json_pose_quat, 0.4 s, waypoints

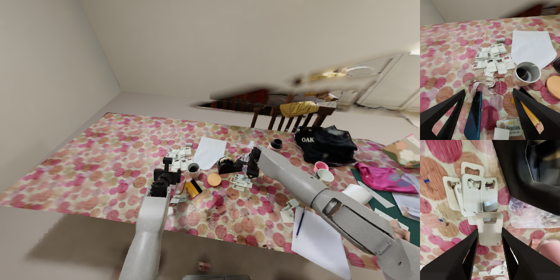R 640 -201 63, 1 0 -100, 96 -27 1, 42. L 598 277 160, 79 5 -61, -2 -99 -12, 89. Base. Camera 156 61 882, 69 -1 -72, 0 -100 1
{"right": {"position": [0.640, -0.201, 0.063], "rotation": [0.002, 0.798, 0.602, 0.002], "gripper": 0.042}, "left": {"position": [0.598, 0.277, 0.160], "rotation": [0.048, -0.896, 0.037, -0.439], "gripper": 0.089}, "base": [0.000, 0.000, 0.000]}

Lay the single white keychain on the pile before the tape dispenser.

{"right": {"position": [0.630, -0.168, 0.059], "rotation": [-0.001, 0.799, 0.601, -0.001], "gripper": 0.037}}
